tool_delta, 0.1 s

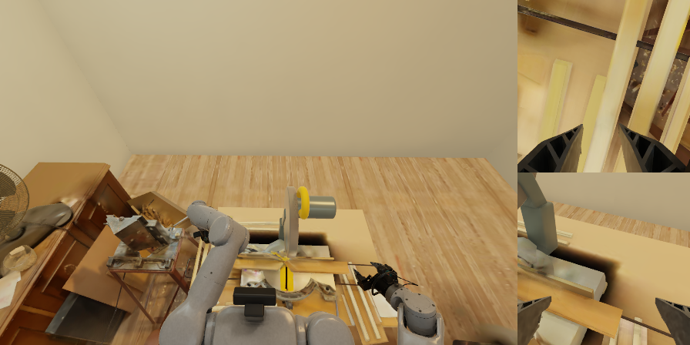R 403 940 316, -23 60 77, 95 -2 30, 78. L -269 1128 524, 9 99 -7, -97 7 -24, 26. Camera 1239, -1 75 66, 100 2 0

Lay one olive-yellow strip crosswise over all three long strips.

L497492491501490485499
